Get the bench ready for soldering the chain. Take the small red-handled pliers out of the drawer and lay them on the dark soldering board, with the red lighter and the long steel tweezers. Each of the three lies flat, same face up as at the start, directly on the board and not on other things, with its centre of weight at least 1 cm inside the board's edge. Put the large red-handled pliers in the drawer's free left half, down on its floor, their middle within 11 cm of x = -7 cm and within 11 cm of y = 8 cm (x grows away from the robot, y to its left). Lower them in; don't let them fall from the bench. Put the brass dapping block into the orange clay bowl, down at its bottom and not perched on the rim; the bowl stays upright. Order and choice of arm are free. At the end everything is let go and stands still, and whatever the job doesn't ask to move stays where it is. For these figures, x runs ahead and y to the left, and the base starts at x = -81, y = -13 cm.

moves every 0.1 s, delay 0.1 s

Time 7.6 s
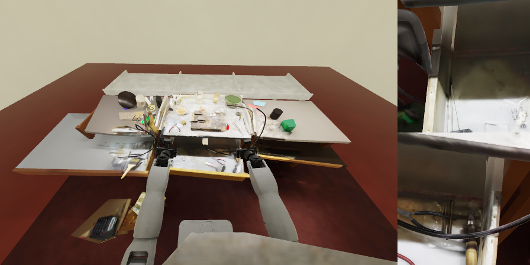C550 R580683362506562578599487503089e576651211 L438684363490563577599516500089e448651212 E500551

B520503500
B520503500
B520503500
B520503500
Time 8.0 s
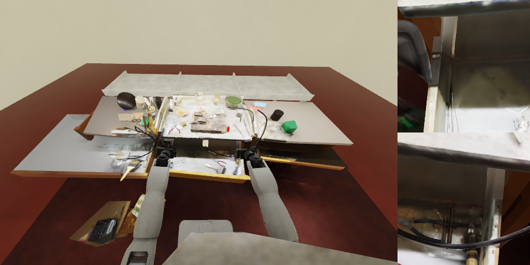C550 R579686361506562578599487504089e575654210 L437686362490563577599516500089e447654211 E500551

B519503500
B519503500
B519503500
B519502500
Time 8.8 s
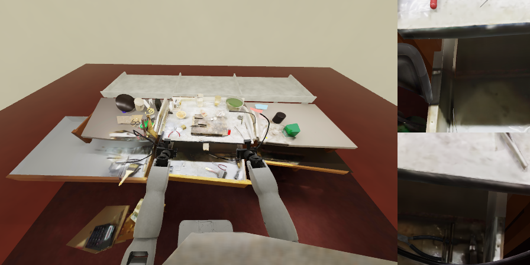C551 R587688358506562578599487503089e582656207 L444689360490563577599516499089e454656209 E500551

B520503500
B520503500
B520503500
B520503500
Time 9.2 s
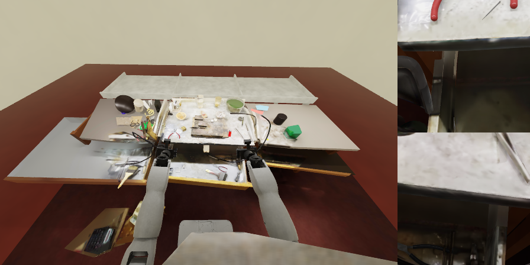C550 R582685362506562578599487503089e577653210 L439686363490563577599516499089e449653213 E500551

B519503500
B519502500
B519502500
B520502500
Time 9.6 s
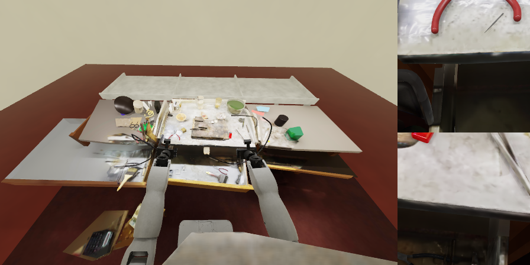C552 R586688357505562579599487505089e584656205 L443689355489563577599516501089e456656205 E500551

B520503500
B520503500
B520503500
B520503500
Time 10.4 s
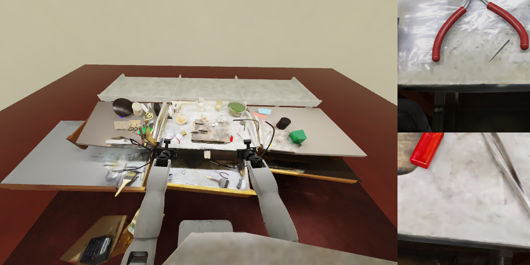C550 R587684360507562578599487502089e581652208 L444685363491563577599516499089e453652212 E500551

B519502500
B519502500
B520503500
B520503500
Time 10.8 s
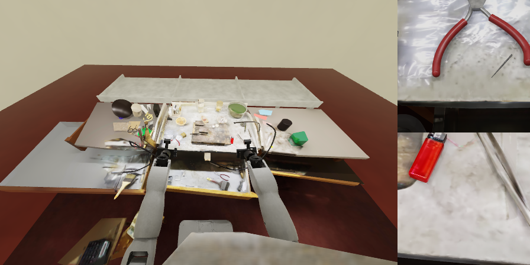C551 R585684360507562578599487502089e579652208 L442685363491563577599516499089e451652212 E500551

B520503500
B520503500
B520503500
B520503500
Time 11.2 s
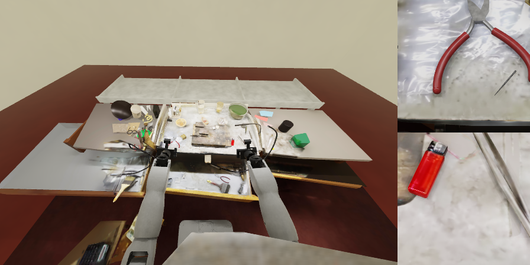C551 R584684359506562578599487503089e579652208 L442685361490563577599516499089e451652210 E500551

B520503500
B519502500
B519502500
B519502500
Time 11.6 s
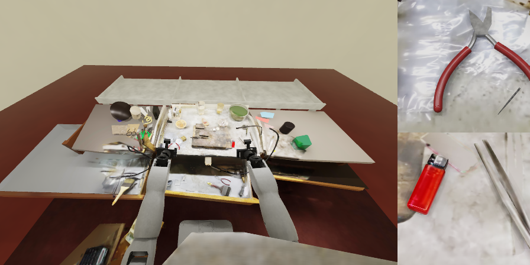C551 R581686364505562578599487504089e578654212 L439687364490563577599516500089e450654213 E500551

B519503500
B520503500
B520503500
B520503500
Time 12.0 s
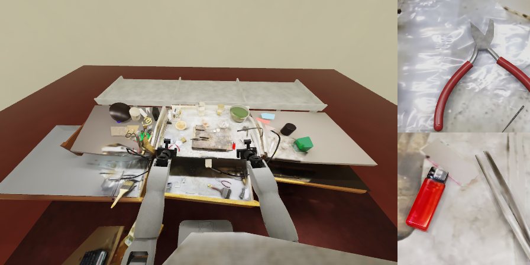C550 R580684361506562578599487503089e575652209 L438684363491563577599516499089e447652212 E500551

B520503500
B520503500
B520503500
B520502500
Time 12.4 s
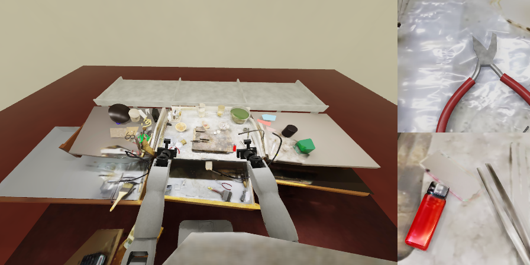C550 R580683363506562578599487503089e575651211 L438683364490563577599516499089e447651214 E500551

B520502500
B519502500
B519503500
B519503500
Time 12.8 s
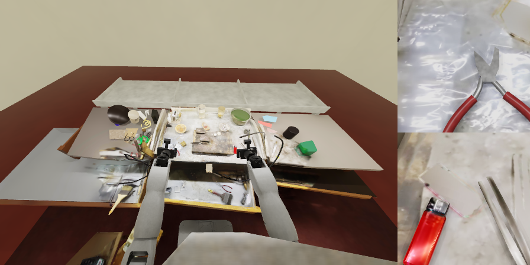C551 R581682360506562578599487503089e576650209 L438683362490563577599516499089e448650211 E500551

B520503500
B520503500
B520503500
B520503500
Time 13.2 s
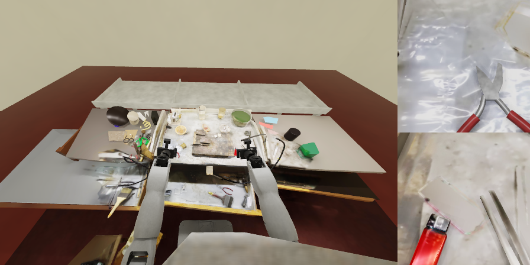C551 R584687357506562578599487503089e580655205 L441688358490563577599516500089e452655207 E500551

B520503500
B520502500
B520502500
B519502500
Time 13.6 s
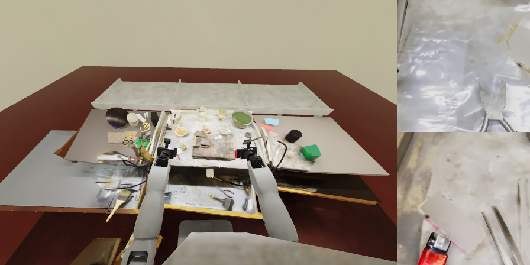C551 R587688363506562578599487504089e583656211 L444689363490563577599516500089e455656213 E500551

B519503500
B519503500
B520503500
B520503500
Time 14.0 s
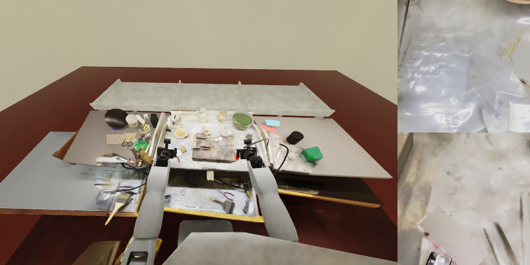C550 R583684361506562578599487504089e580652210 L441684362490563577599516500089e451652212 E500551

B520503500
B520503500
B515502500
B510502500
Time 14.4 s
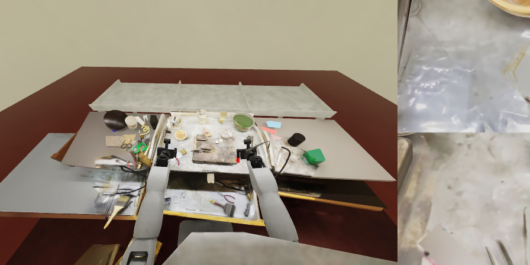C551 R587688363506562578599487503089e582656212 L444689365490563577599516499089e454656214 E500551

B505501500
hold
hold
hold
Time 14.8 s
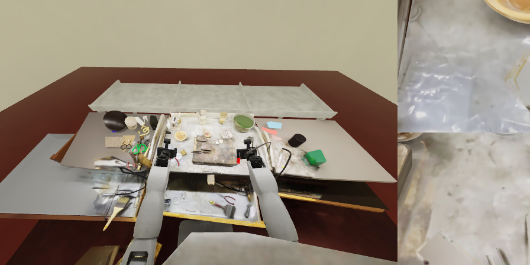C551 R586687358506562578599487503089e583655206 L444688359490563577599516500089e454655209 E500551

R509505490499497501493
R518510480498495503493
R529515472497494503484
R534516470497494501489
R527514472497493502494
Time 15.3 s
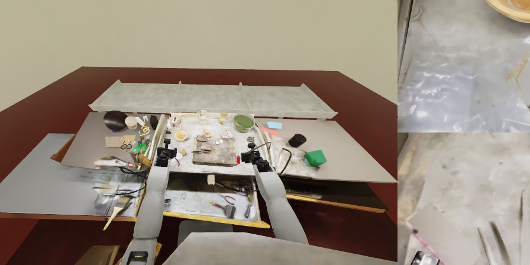C551 R593692351498564577599491510073e589654201 L444688359490563577599516500089e454655209 E500551

R518508481498495501500
R519508481498496501489
R521509479498494503489
R524512474498493504494
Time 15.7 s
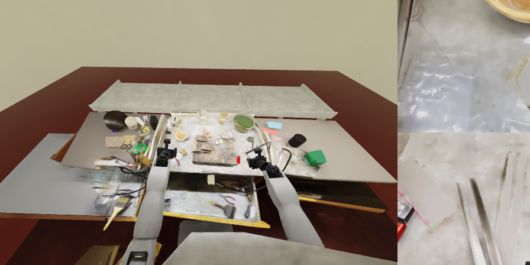C551 R600695343490566574598495518062e600651194 L444688359490563577599516500089e454655209 E500551

R524511479498496501500
R520510482498497500491
R513509484498496502491
R513508484498496502494
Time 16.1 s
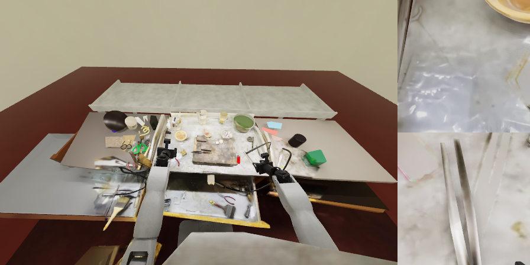C551 R608698336483567572597498525052e608648189 L444688359490563577599516500089e454655209 E500551

R516507485498497501500
R514506489
R508505491499498501495
R506504493499498501495
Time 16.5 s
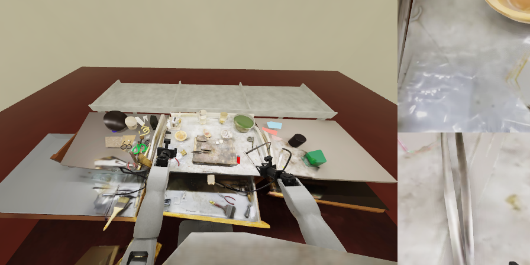C551 R612701331479568570596500529048e612645186 L444688359490563577599516500089e454655209 E500551

R506504493
R507503494499499500500
R507503494499498501500
R506503494
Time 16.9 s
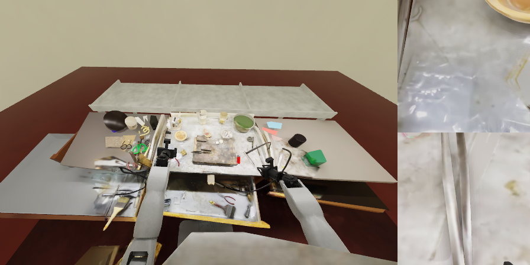C551 R614702329476569569595502531044e614644185 L444688359490563577599516500089e454655209 E500551

R507502496
R503502497
hold
hold
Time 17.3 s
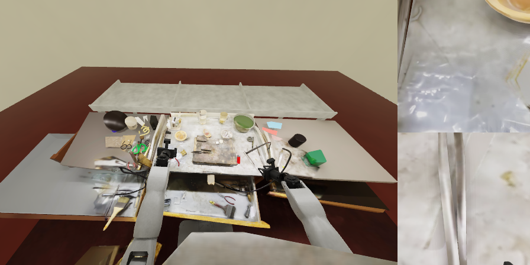C551 R615702328476569568595502532044e615644185 L444688359490563577599516500089e454655209 E500551

hold
R497506506
R494512512
R493515516
R493511517
R496509514
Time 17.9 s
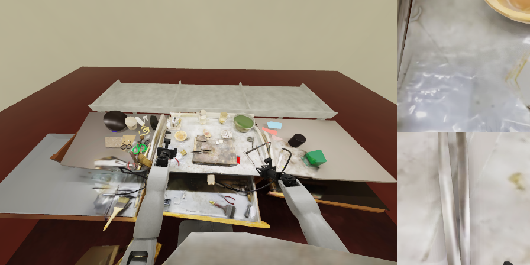C551 R614707331475569568595503532044e614645189 L444688359490563577599516500089e454655209 E500551

R498509509
R498508507
R499506505
R499504503
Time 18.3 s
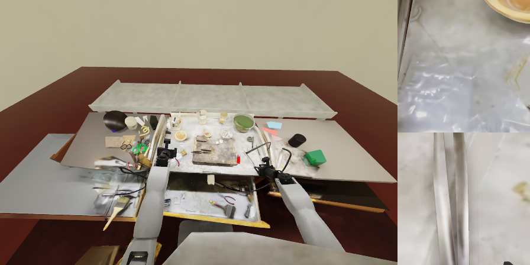C551 R613711334475569568595503532044e613646192 L444688359490563577599516500089e454655209 E500551

R500503502
R500504501
R499505501
R499505501
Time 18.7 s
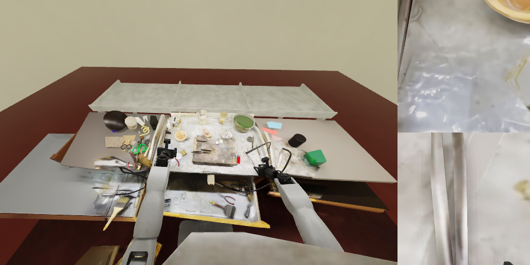C551 R613712334475569568595503532044e613646193 L444688359490563577599516500089e454655209 E500551

R499505502
R499504502
R499505502
R499505500
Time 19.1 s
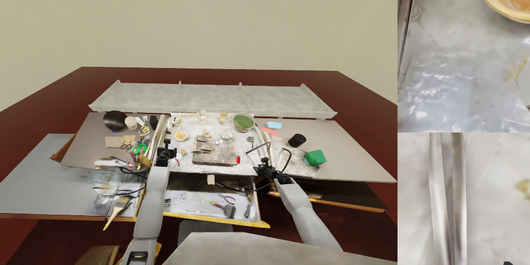C551 R613713335475569568595503532044e612647194 L444688359490563577599516500089e454655209 E500551

R499504499
R499504499
R499504499
R499504499
R499504499
R499504499
R499504499
R499504499500500500460
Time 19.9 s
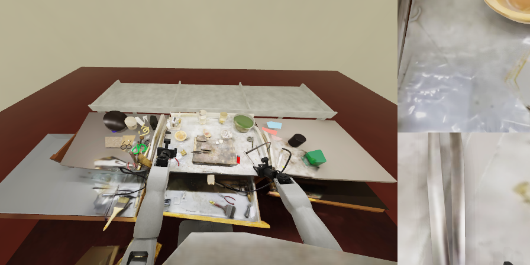C551 R613713335475568569595502532044e612647194 L444688359490563577599516500089e454655209 E500551

R499504499500500500460
R502503499500500499471
R504503499499501498485
R504503499499501498485
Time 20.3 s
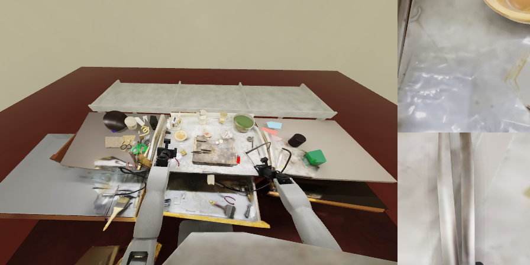C551 R611713335473567569594504533016e612647194 L444688359490563577599516500089e454655209 E500551

R504503499499501498485
R502493499
R501484499
R492476498
R486469500
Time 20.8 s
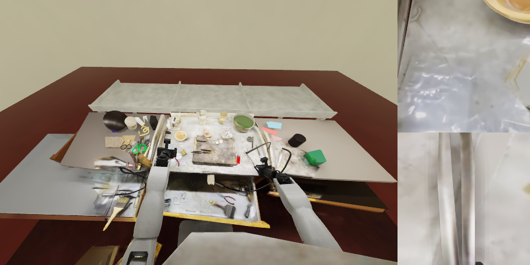C551 R611711334475569567595503532016e612647193 L444688359490563577599516500089e454655209 E500551

R487468502
R491470502
R497482501
R499492500
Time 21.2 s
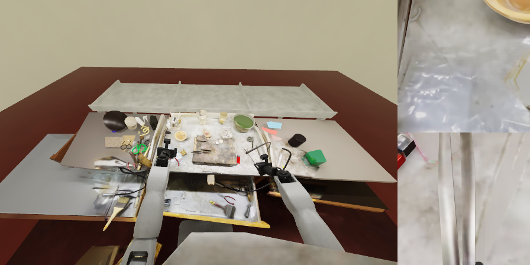C551 R606701335475569568594502533016e612646191 L444688359490563577599516500089e454655209 E500551

R501498500
hold
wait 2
R490498505500503500490
R478499509500506500490
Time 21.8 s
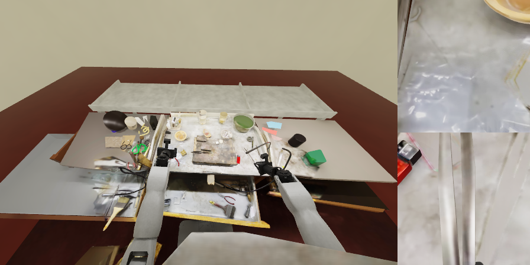C551 R606699335476569568595502532016e611647190 L444688359490563577599516500089e454655209 E500551

R465499513501507501490
R455496517501507502490
R461495516501507501490
R464494517501507500490
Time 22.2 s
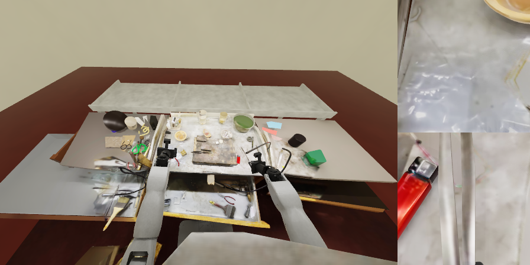C551 R596701338483570570598502521016e600651192 L444688359490563577599516500089e454655209 E500551

R463495517501508500490
R463495516501508500490
R460495517501507501490
R459496516501507501490
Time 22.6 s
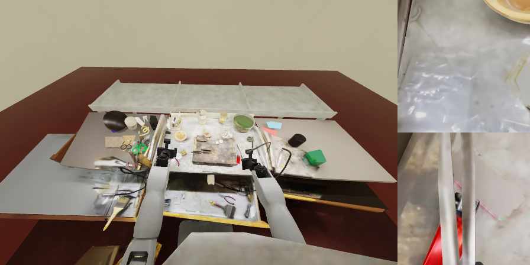C551 R583700344492570571599500510016e584654197 L444688359490563577599516500089e454655209 E500551

R464496516501508501490
R463496516501508501490
R465499514500507501490
R469498512500505501490e479500512
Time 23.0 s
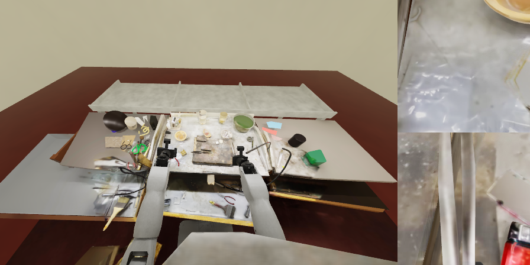C551 R570699349501569573600500499016e569655201 L444688359490563577599516500089e454655209 E500551

R480497509500503501490e494500509
R488501507501502500490
R498506506500503498490
R492507505500502499490
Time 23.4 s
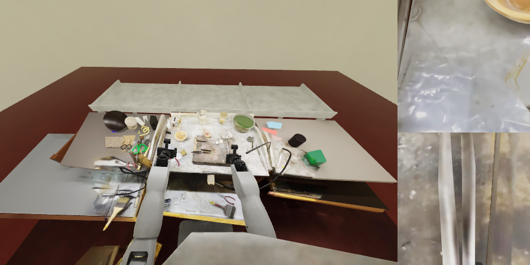C551 R562699352504569572600501494016e563655204 L444688359490563577599516500089e454655209 E500551

R489504506501502500490e502500506
R491501506e508501505
R494503504
R505504503
